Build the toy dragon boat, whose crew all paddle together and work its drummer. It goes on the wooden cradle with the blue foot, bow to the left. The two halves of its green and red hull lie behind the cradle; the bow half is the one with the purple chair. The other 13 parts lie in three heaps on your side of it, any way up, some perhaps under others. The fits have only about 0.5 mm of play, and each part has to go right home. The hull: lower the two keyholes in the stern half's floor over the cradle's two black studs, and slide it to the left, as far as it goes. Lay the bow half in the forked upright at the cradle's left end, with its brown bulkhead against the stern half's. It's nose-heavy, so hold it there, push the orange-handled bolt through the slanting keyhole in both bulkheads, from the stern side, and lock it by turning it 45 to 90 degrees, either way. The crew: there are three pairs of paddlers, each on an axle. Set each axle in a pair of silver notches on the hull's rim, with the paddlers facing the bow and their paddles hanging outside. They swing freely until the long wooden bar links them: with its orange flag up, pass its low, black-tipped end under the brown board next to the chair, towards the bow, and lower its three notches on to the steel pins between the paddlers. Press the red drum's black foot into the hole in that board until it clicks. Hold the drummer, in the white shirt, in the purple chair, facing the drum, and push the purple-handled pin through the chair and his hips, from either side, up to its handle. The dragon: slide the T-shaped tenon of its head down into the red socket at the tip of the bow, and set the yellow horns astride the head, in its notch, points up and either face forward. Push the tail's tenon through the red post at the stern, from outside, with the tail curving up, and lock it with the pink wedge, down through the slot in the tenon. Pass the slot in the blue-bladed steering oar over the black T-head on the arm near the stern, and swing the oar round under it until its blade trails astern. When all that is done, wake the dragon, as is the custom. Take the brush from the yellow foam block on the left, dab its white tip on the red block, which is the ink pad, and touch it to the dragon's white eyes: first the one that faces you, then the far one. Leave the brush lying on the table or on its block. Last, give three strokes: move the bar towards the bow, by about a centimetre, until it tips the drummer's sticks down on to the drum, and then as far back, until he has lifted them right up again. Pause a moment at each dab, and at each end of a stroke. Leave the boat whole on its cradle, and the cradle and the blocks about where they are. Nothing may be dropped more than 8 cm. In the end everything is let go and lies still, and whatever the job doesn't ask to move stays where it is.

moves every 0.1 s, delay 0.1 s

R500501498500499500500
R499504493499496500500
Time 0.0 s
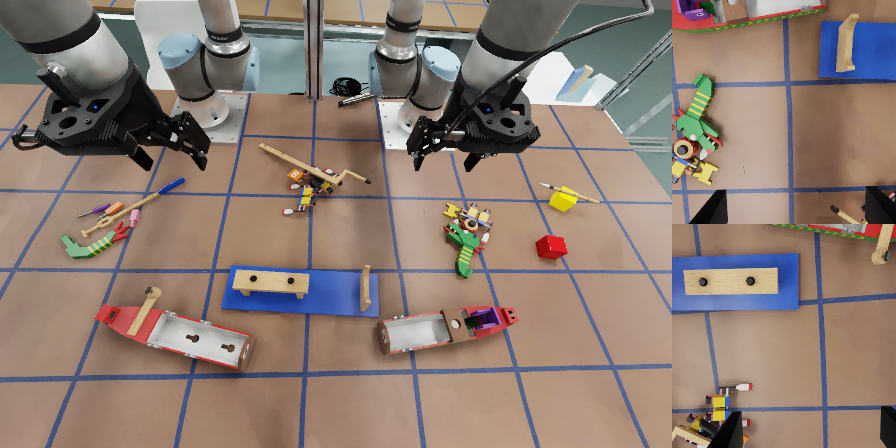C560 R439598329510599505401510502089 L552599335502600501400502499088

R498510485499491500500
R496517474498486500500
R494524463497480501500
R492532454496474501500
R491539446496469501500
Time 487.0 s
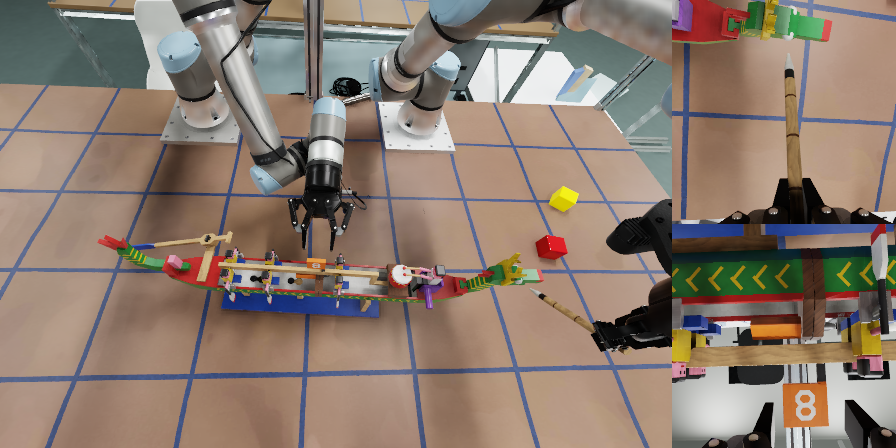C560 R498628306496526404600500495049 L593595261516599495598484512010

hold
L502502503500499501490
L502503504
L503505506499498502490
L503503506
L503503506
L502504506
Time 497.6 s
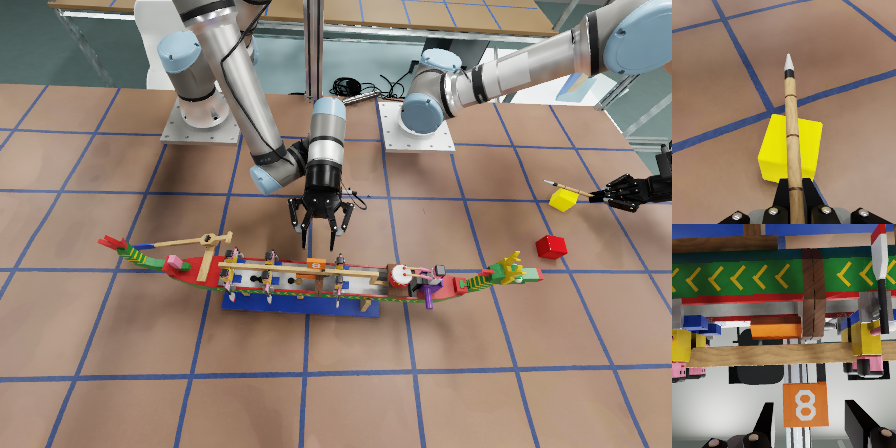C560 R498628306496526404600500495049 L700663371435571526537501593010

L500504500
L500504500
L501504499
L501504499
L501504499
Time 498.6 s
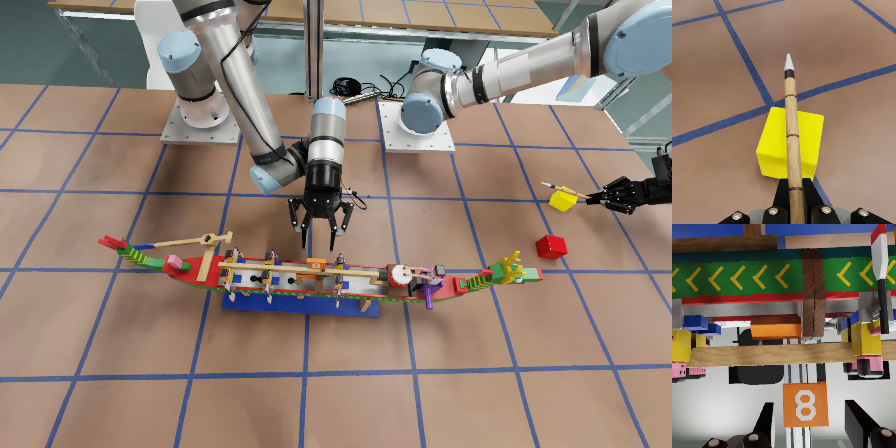C560 R498628306496526404600500495049 L700665371435571526537501593010

L500503500
hold
hold
hold
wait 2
L500500500500500500516
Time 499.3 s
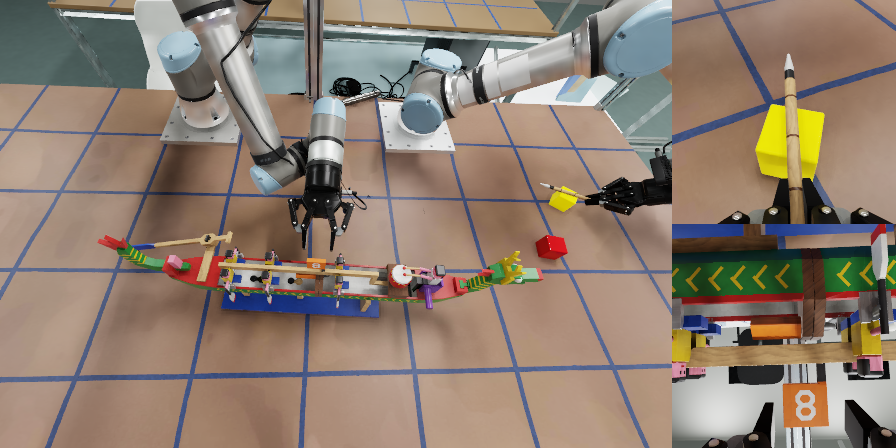C560 R498628306496526404600500495049 L700666371435571526537501593010

L500500500500500500516
L500500500500500500516
L500500500500500500516
L500500500500500500510
hold
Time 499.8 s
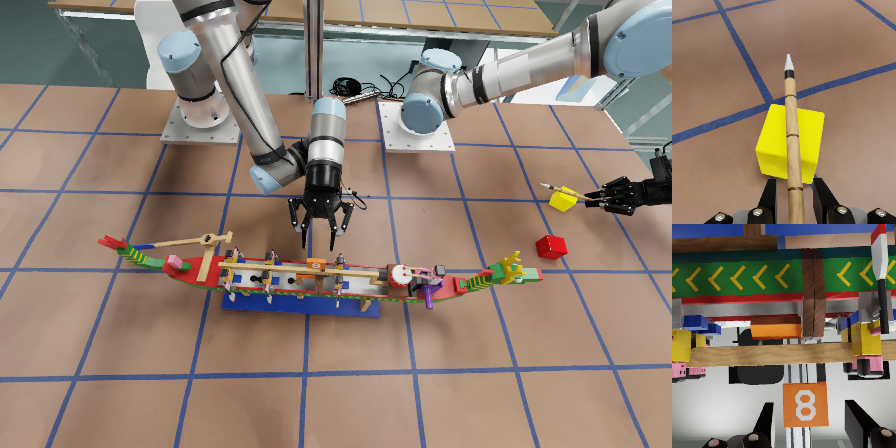C560 R498628306496526404600500495049 L700666371435571526537501593026

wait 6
L502498499
L503496498
L507492497
L511488495
L513485494
L515483494
L516482494
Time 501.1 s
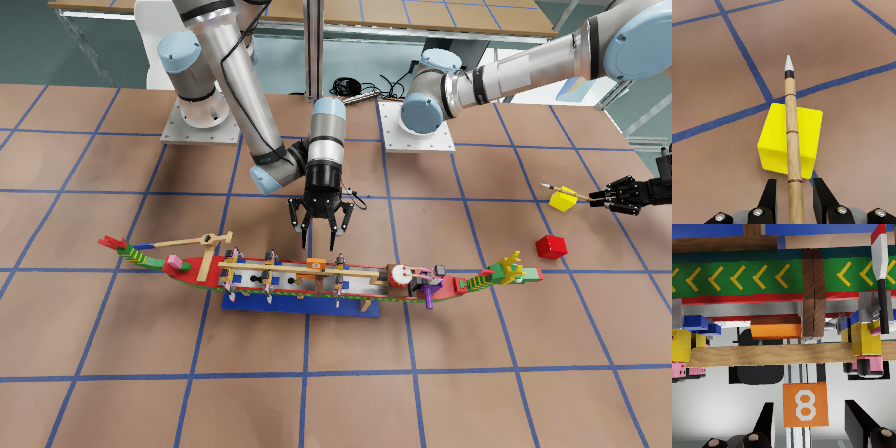C560 R498628306496526404600500495049 L702664370435571526537501593025

L516482494
L515483494
L511487496
L508491497
L505495498
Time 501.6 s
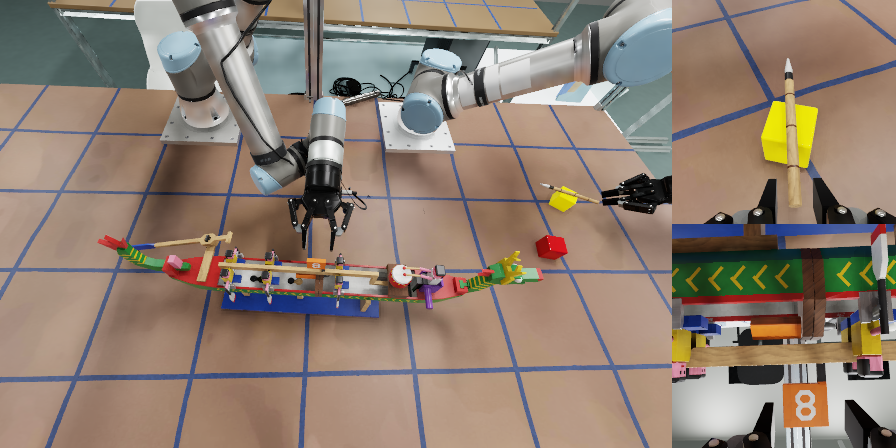C560 R498628306496526404600500495049 L706659369435571526537501593025

L503497499
L501498500
L501499500
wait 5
R500499502
R500499503
R500498505
R500498506
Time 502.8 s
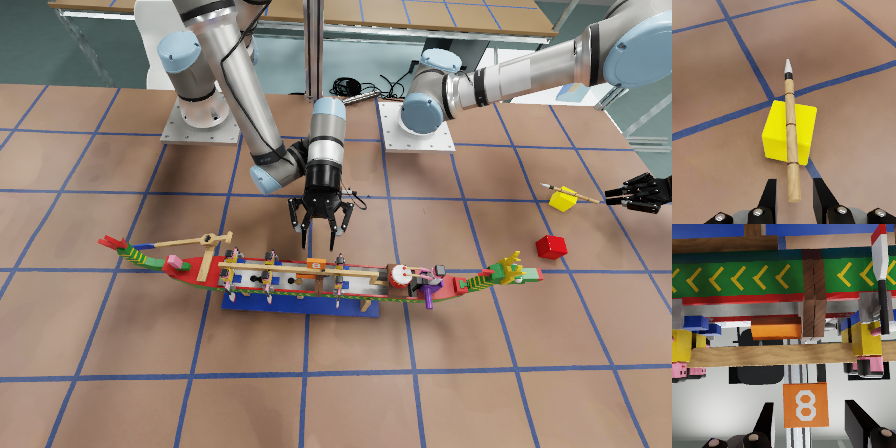C560 R498629306496527404600500495049 L707658368435571526537501593025

R501497506
R501497506
R501497506
R500497506
R500498505
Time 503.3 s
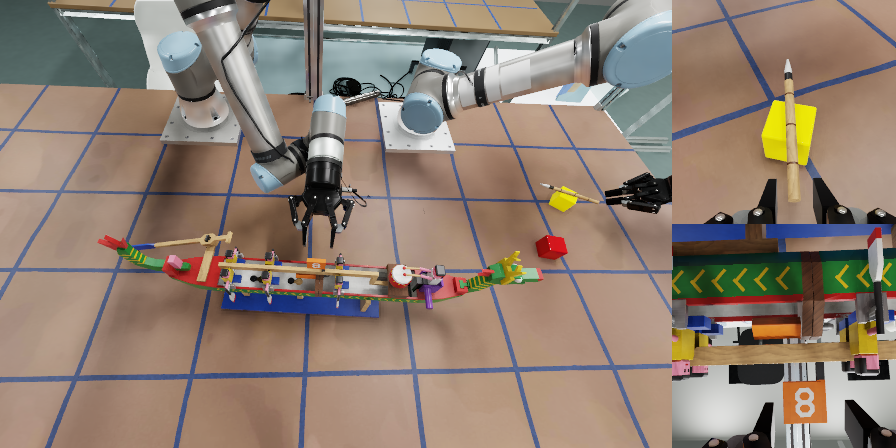C560 R498628308496527404600500495049 L707658368435571526537501593025

R500498505
R500498505
R500498505
R501497505
R501497505
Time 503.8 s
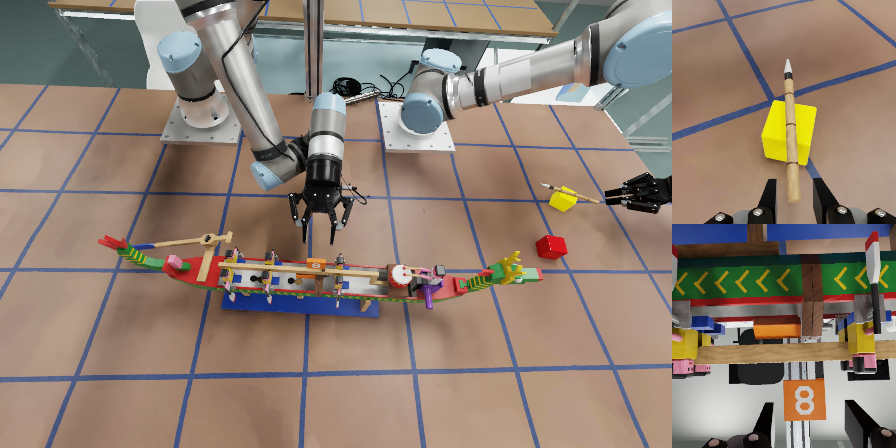C560 R498628309496527404600500495049 L707658368435571526537501593025

R501497504
R500498504
R500498504
R500498503
R500498503
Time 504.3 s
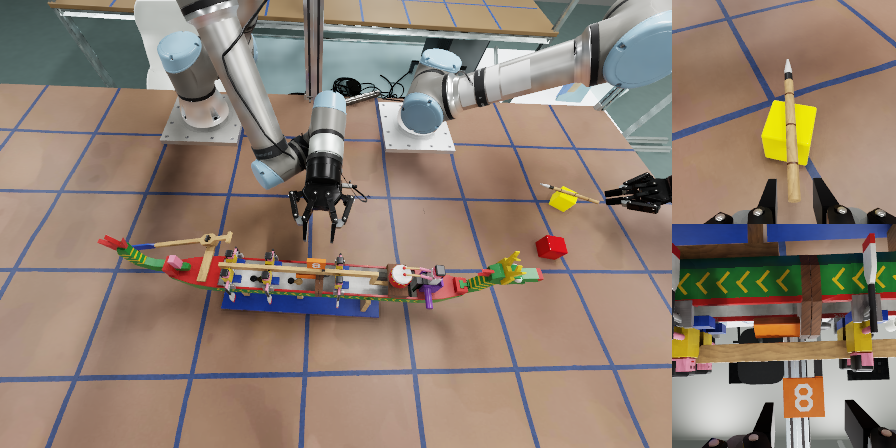C560 R498628310496527404600500495049 L707658368435571526537501593025

R500498502
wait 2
R501498500
R503498496502499500500
R505497492506499500500
R508496487509498500500
R508494484513498500500
R508493482517498500500
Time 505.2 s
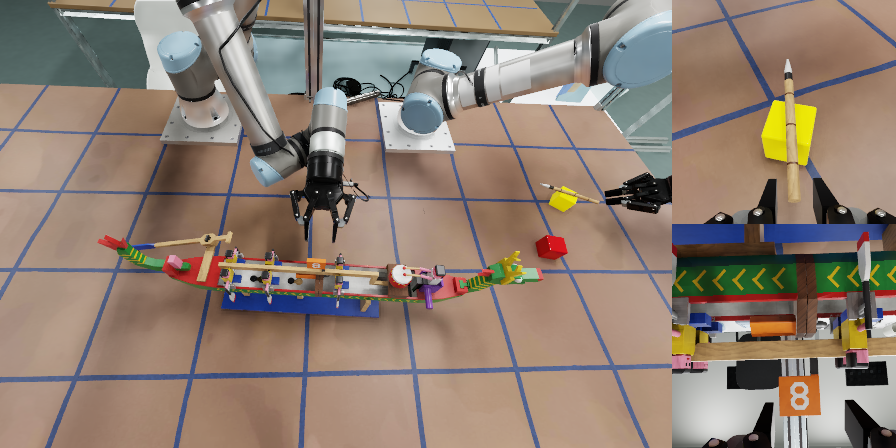C560 R499627310496530405600500496049 L707658368435571526537501593025

R507493483520499500500
R504492486522499500500
R501492490523500500500
R497492496524500499500
R494491501523501499500
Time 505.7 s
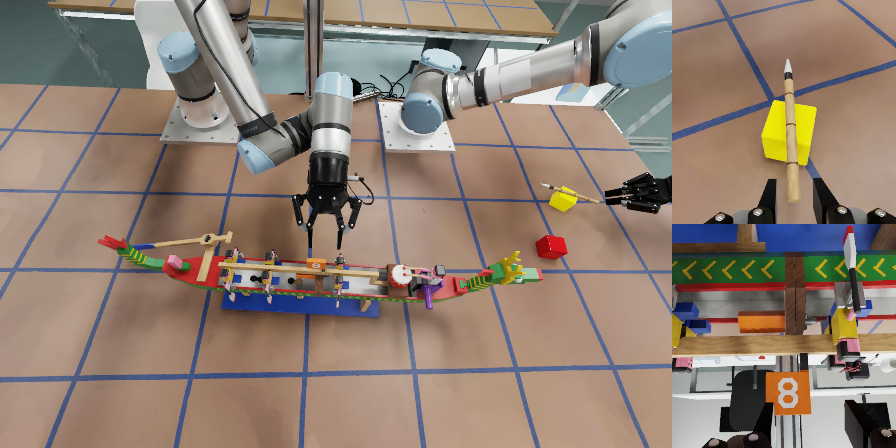C560 R501624305498551414600501498049 L707658368435571526537501593025

R491492505522502499500
R490492508520502499500
R490493509517502499500
R492494508513502499500
R494496506508502499500
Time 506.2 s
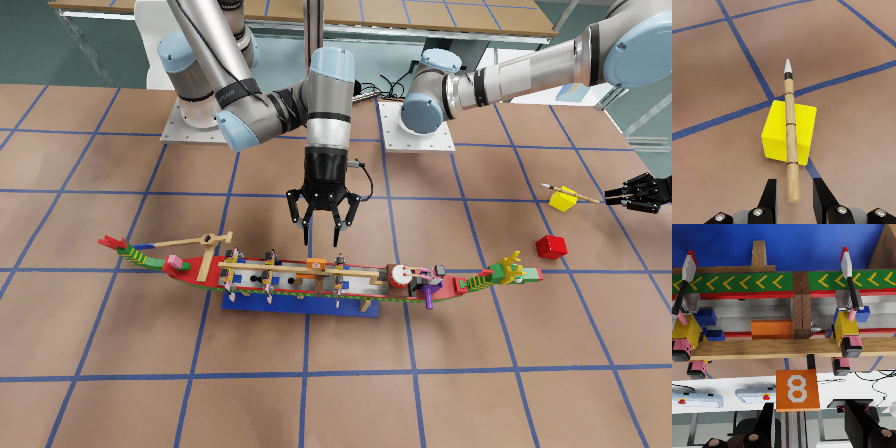C560 R499622307497568427600500497049 L707658368435571526537501593025

R497498503505501499500
R498499501
hold
hold
hold
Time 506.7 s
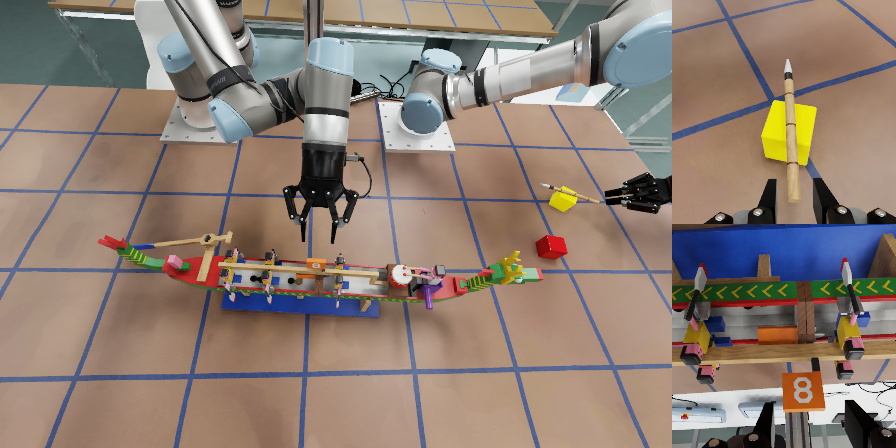C560 R498622308497571430600500496049 L707658368435571526537501593025

hold
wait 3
R500504497
R500507493
R500510490
R500514488
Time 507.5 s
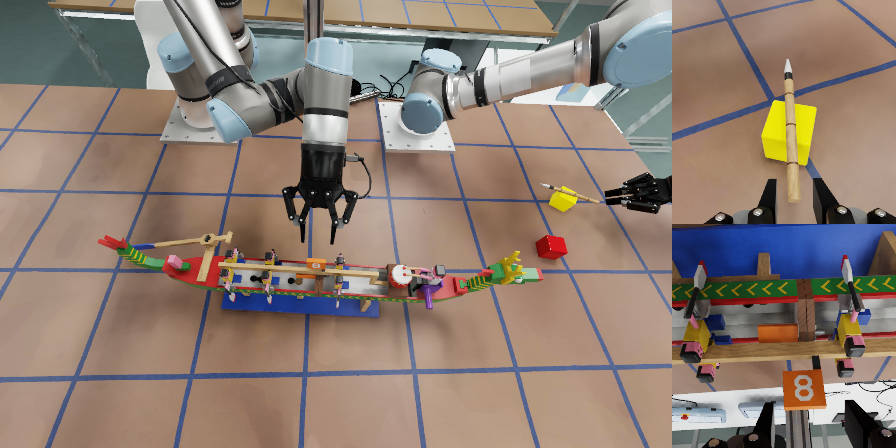C560 R498622306497571429600499496049 L707658368435571526537501593025

R500514488
R500513489
R500512490
R500512491
R500511492
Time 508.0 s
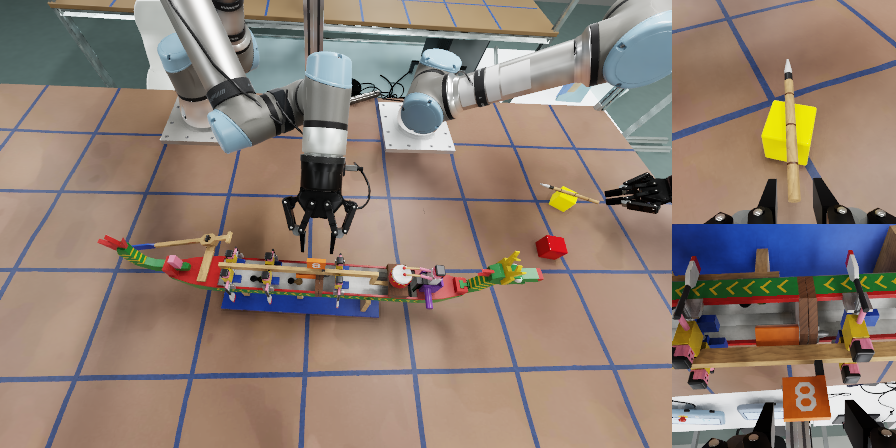C560 R498625303497571429600499496049 L707658368435571526537501593025

R500510492
R500509493
R500508494
R500508494
R500507495
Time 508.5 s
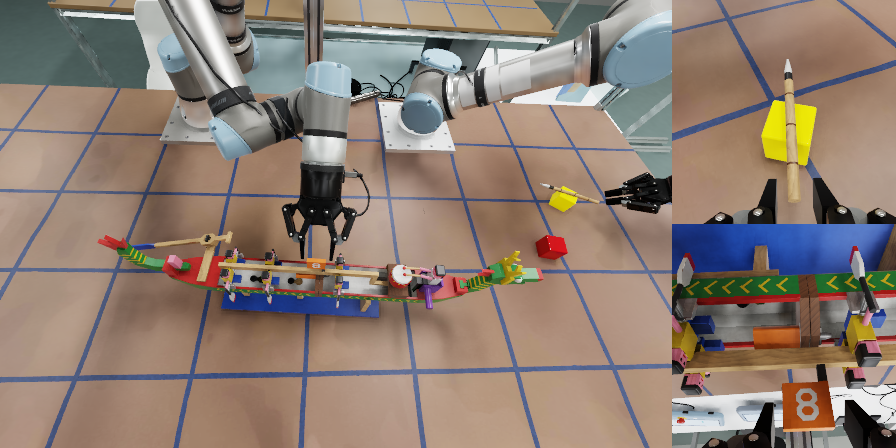C560 R498627301497571429600499496049 L707658368435571526537501593025

R500507495
R500506496
R500506496
R500506497
R500506497
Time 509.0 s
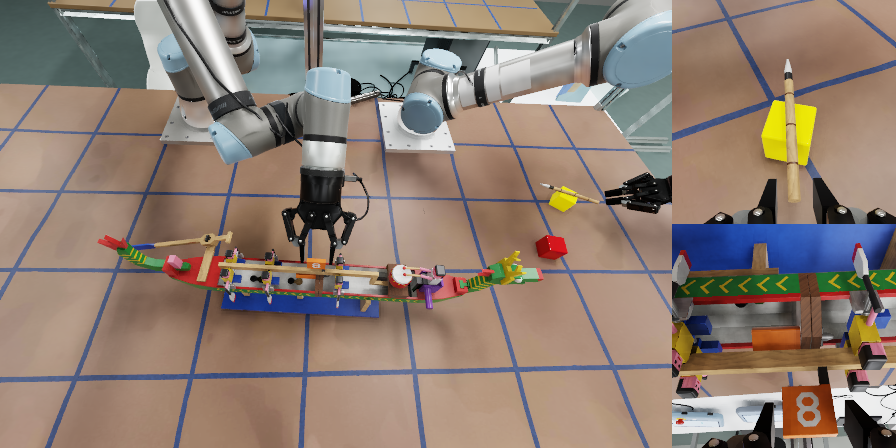C560 R498629300497571429600499496049 L707658368435571526537501593025

R500506497
R500505497
R500505497
R500505497499500500500
R500505498
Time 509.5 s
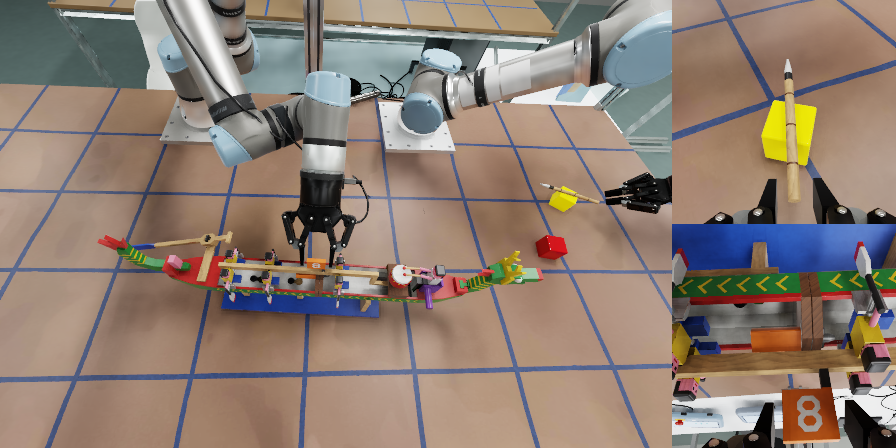C560 R498630299497571429600499496049 L707658368435571526537501593025

R500505498
R499505498
R499506498
R499505499
R499505499
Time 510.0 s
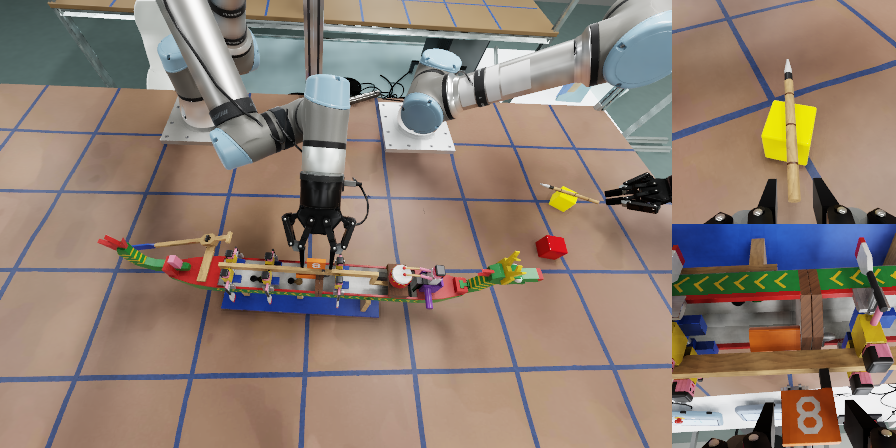C560 R498630298498570429600499496049 L707658368435571526537501593025

R500504500
R500503500501500501460
R500503500501500501460
R500502500501500501460
hold
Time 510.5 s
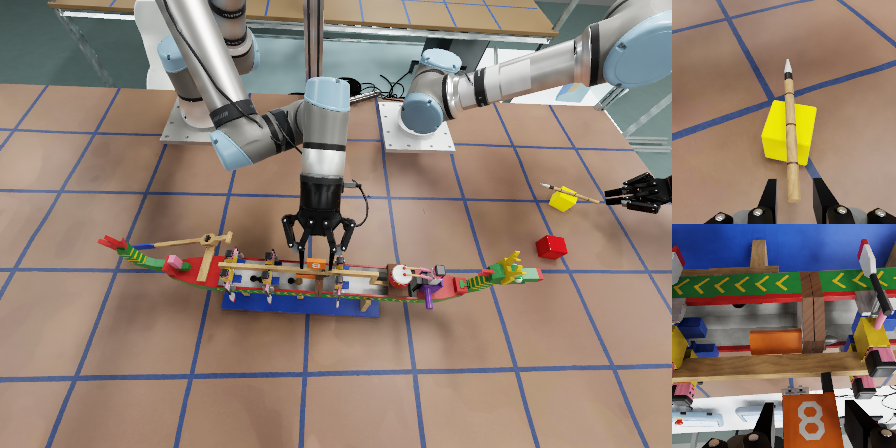C560 R498631298497570429600500496044 L707658368435571526537501593025

R500500500500500500461
R500500501500500500464
R500500501500500500464
R500500501500500500464
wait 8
R502500500
R503500500
R504500500
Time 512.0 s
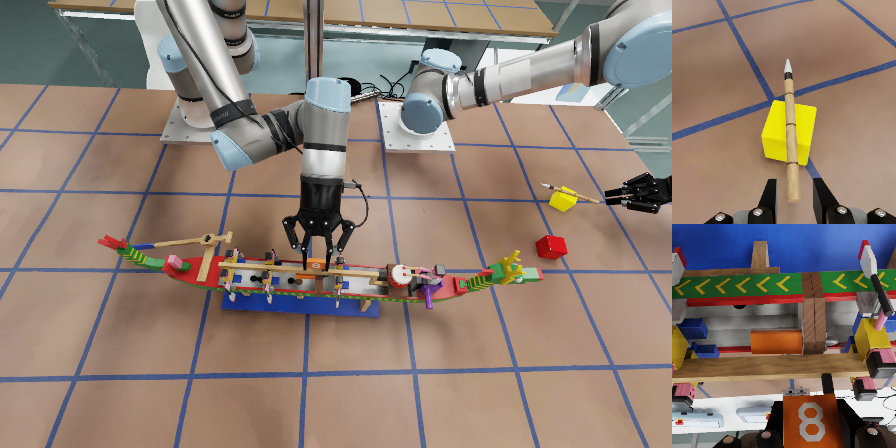C560 R498631298497570429600500495037 L707658368435571526537501593025

R504500499
R504501499
R504501499
R504501499
R504501499
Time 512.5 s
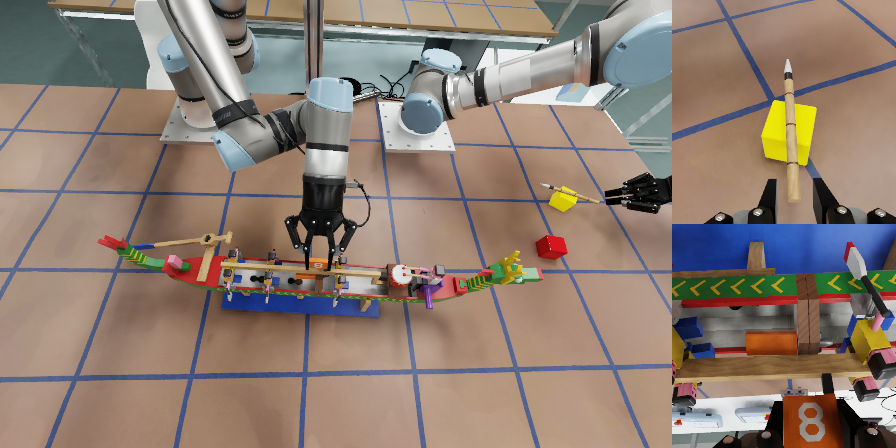C560 R499631298497570429600500496037 L707658368435571526537501593025

R504501499
R504501499
R504501499
R504501499
R504501499
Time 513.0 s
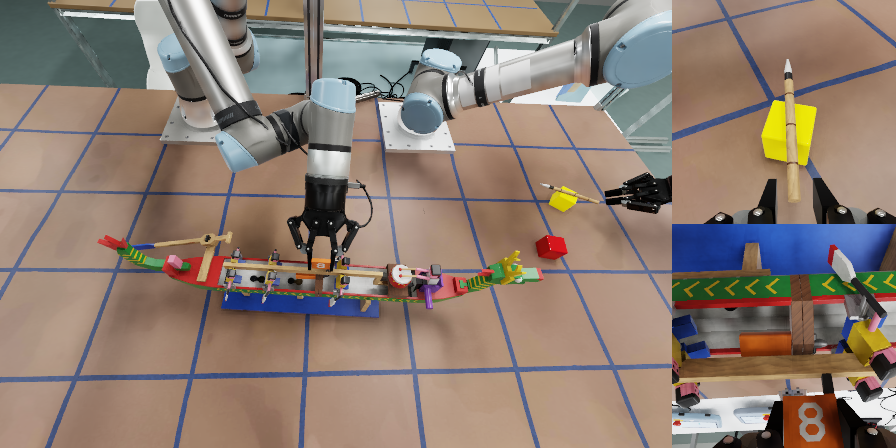C560 R500632298497571429600500496037 L707658368435571526537501593025

R503500499
R502500499
R502500499
R502500499
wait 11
R500500500
R499500500
R498500500
R497499500
R496499500
R496499500
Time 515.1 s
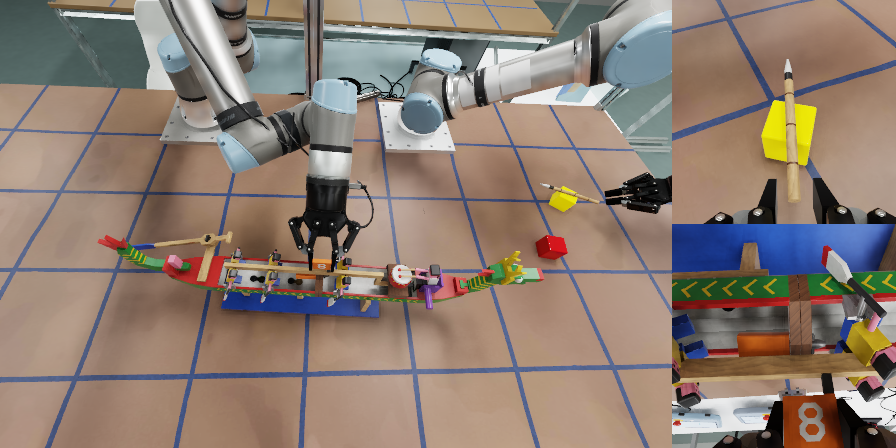C560 R500632298497570429600500495037 L707658368435571526537501593025

R495499499
R495499499
R495499499
R495499499
R495499499
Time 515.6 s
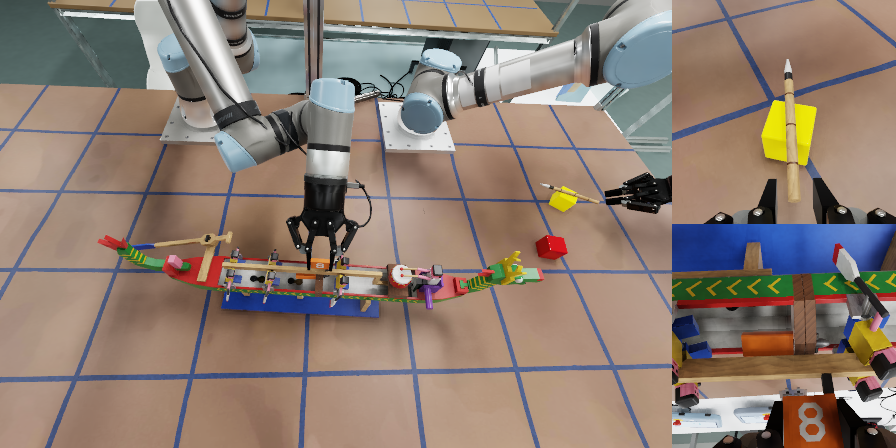C560 R499631298497570429600500496037 L707658368435571526537501593025

R495499499
R495499500
R495499500
R496500500
R497500500
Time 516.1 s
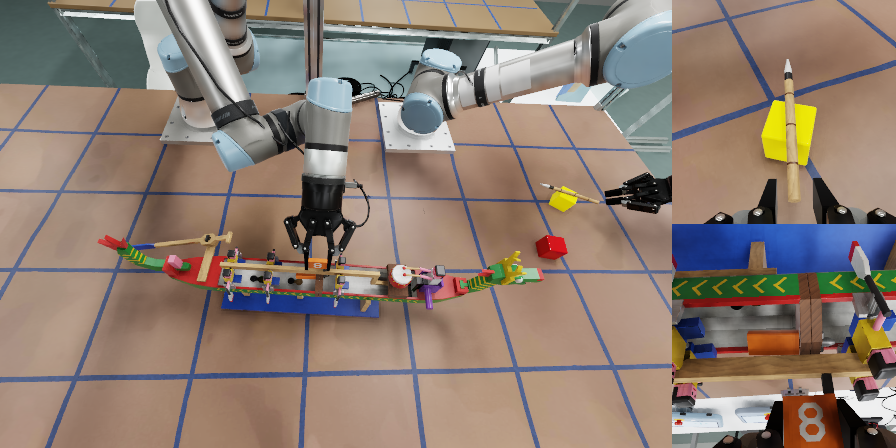C560 R498631298497570429600500496037 L707658368435571526537501593025

R498500499
R498500499
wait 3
R500500499
R501500499
R503500499
R503500499
R504500499
R504501499
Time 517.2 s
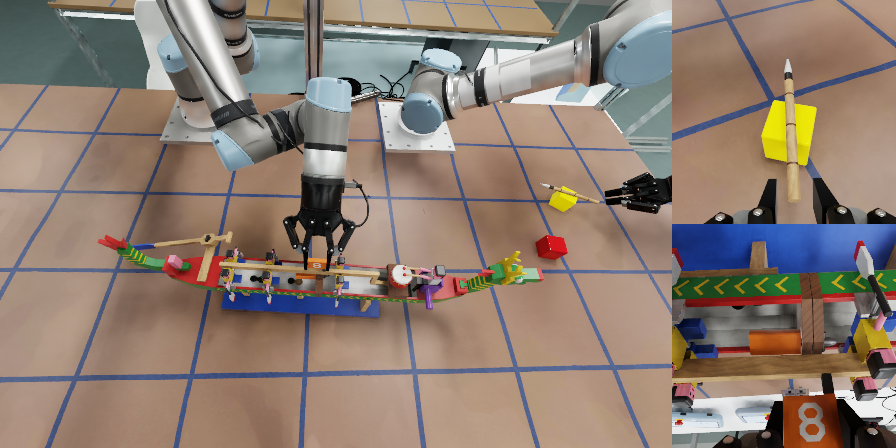C560 R498631298497571429600500496037 L707658368435571526537501593025

R504501499
R504501499
R503501499
R504501499
R504501499
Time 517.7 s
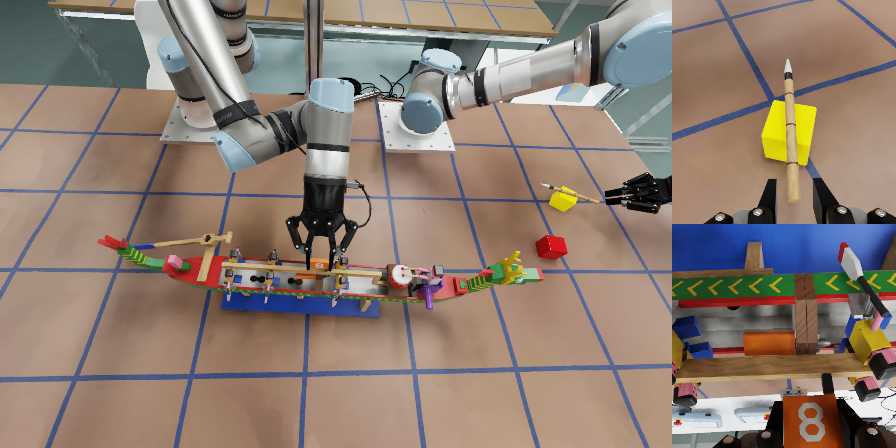C560 R499631298497570429600500496037 L707658368435571526537501593025

R504501499
R504501499
R504501499
R503500499
R502500499
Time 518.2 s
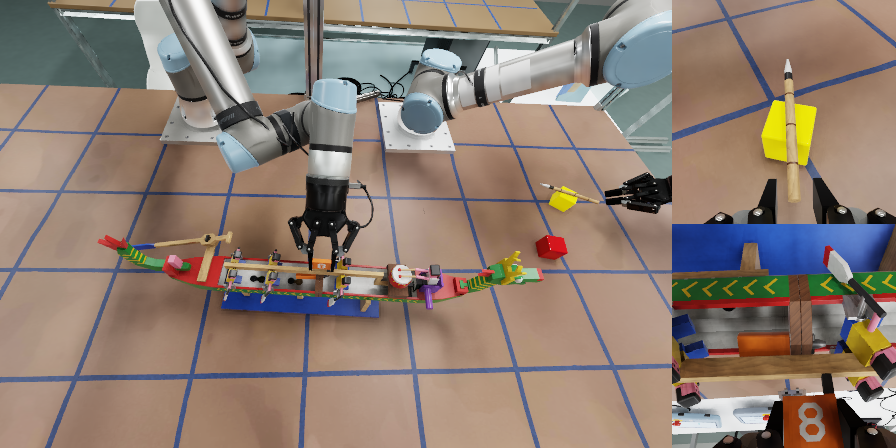C560 R500632298497571429600500495037 L707658368435571526537501593025

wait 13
R500500500
R499500500
R498500500
R497499500
R497499500
R496499500
R495498499
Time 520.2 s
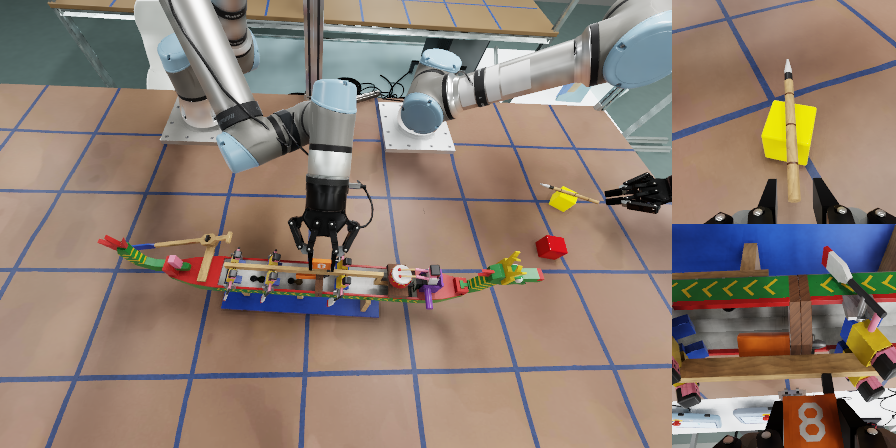C560 R500632298497571429600500496037 L707658368435571526537501593025

R495498499
R495499499
R495499499
R495499499
R495499499
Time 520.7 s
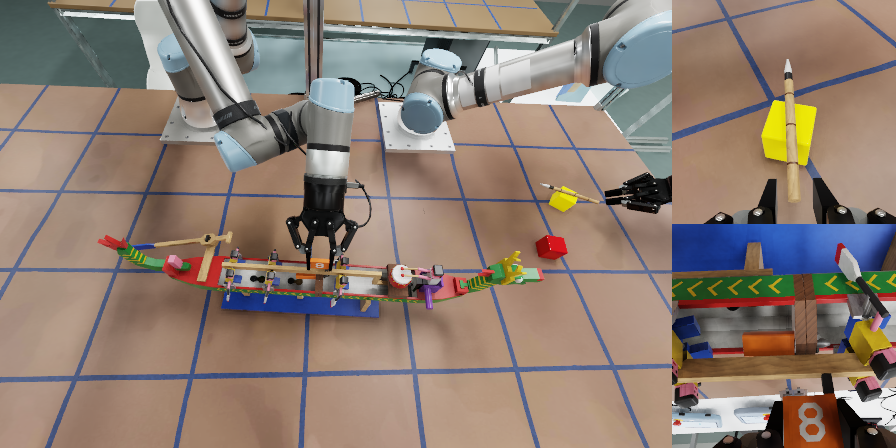C560 R499631298497571429600500496037 L707658368435571526537501593025

R495499499
R495499500
R495499500
R496500500
R497500500
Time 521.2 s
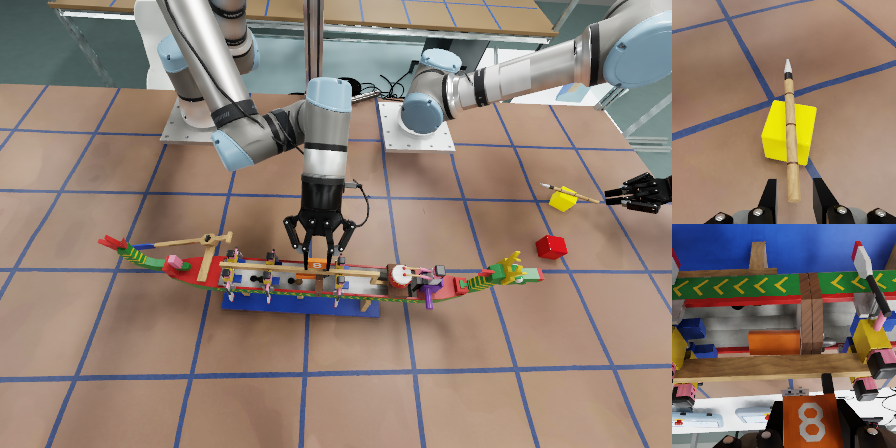C560 R498631298497570429600500496037 L707658368435571526537501593025

R498500499
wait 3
R501500499
R502500499
R503500499
R504500499
R504500499
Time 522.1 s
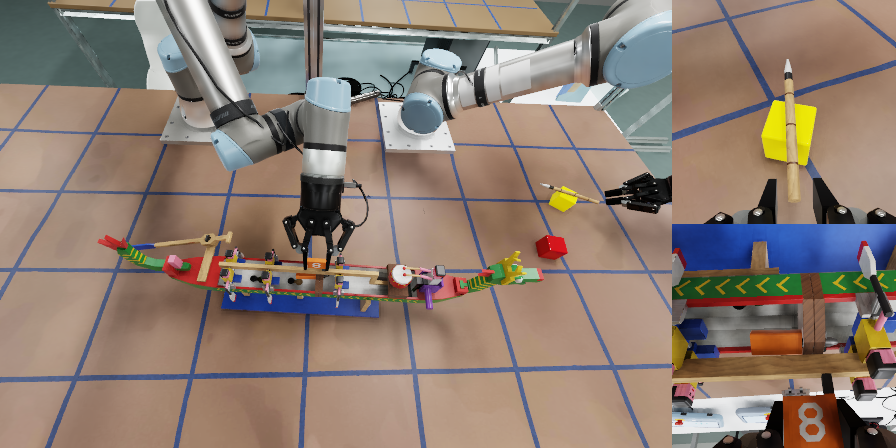C560 R498631298497571429600500496037 L707658368435571526537501593025

R504500499
R504501499
R504501499
R504501499
R504501499
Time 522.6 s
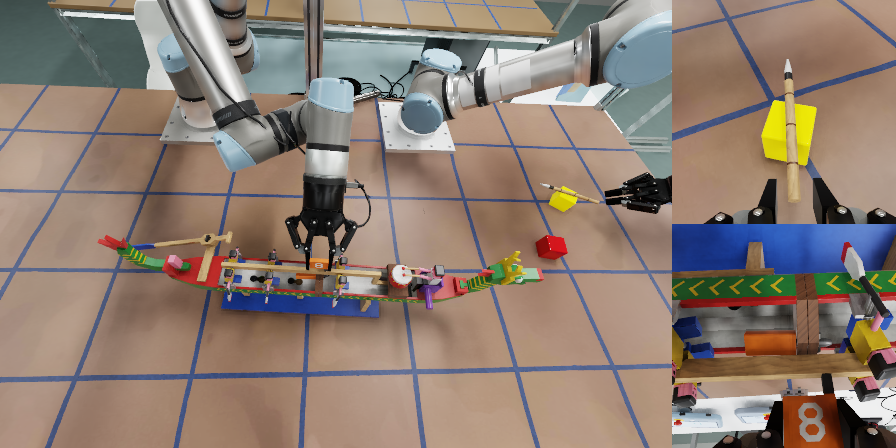C560 R499631298497571429600500496037 L707658368435571526537501593025

R504501499
R504501499
R504501499
R504501499
R503500499
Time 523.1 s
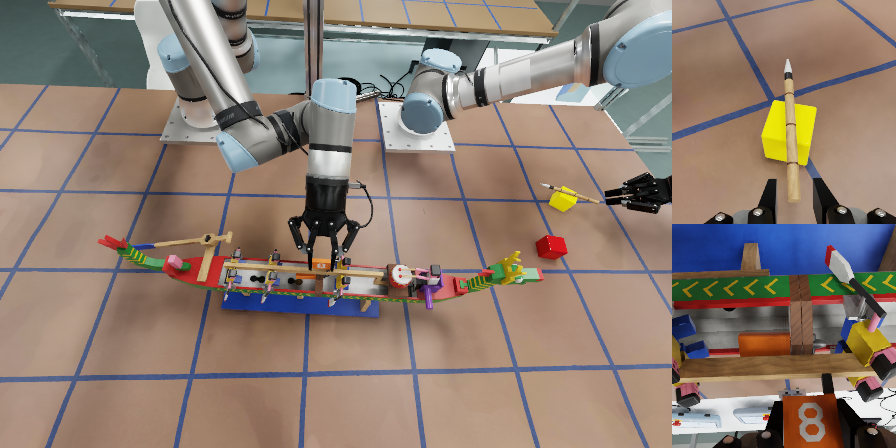C560 R500632298497571429600500496037 L707658368435571526537501593025

R502500499
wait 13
R500500500
R499500500
R498499500
R497499500
R496499500
R496499499
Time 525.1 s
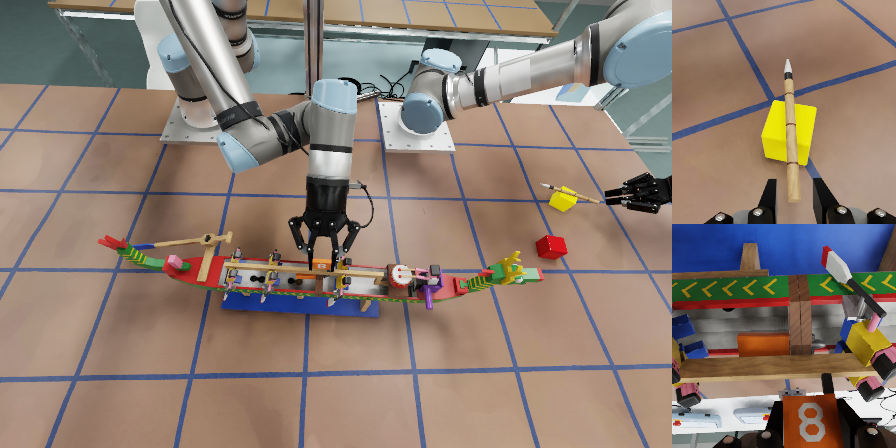C560 R500632298497571429600500496037 L707658368435571526537501593025

R495499499
R495499499
R495499499
R495499499
R495499499
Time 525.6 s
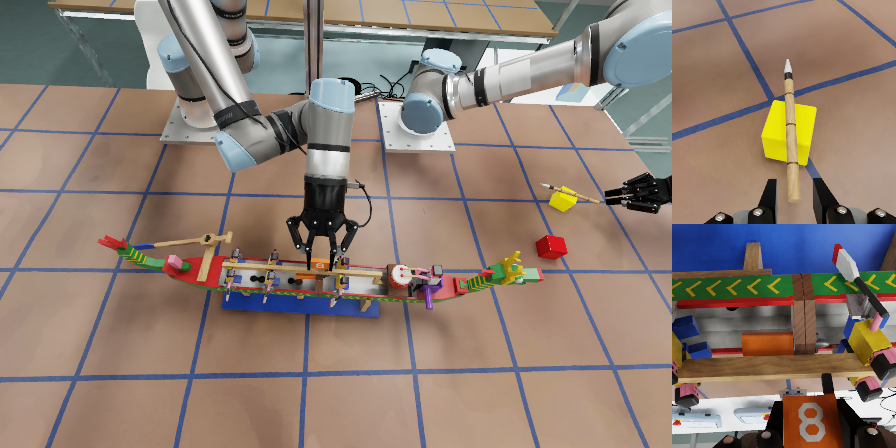C560 R499631298497570429600500496037 L707658368435571526537501593025

R495499499
R495499499
R495499500
R495499500
R496500500
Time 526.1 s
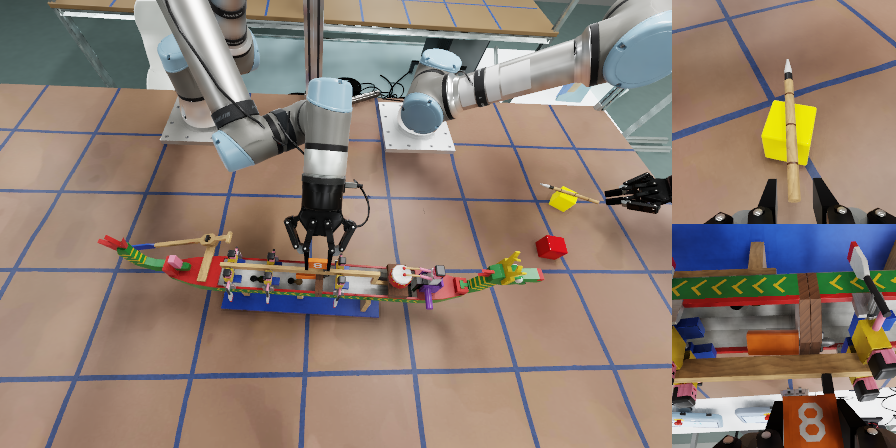C560 R498631298497570429600500496037 L707658368435571526537501593025

R497500500
R498500499
hold
hold
hold
R499500499501500500514
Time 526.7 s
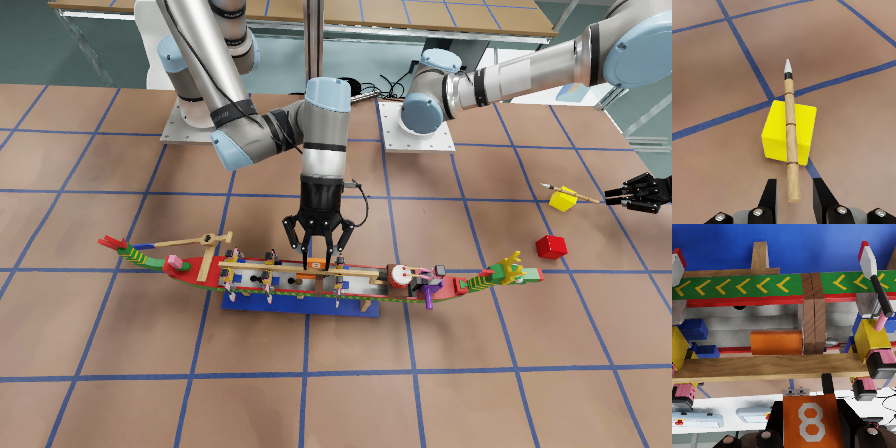C560 R498631298497570429600500496037 L707658368435571526537501593025

R499500499501500500514
R499500499501500500514
R500500499501500500514
R500500500501500500514
R500498499
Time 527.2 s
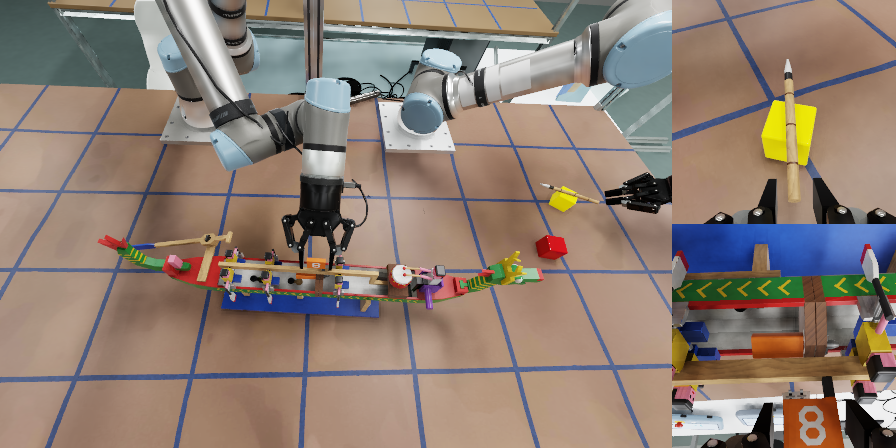C560 R497632298497571430600500496050 L707658368435571526537501593025

R500497499
R500497499
R500497499
R500498499
hold
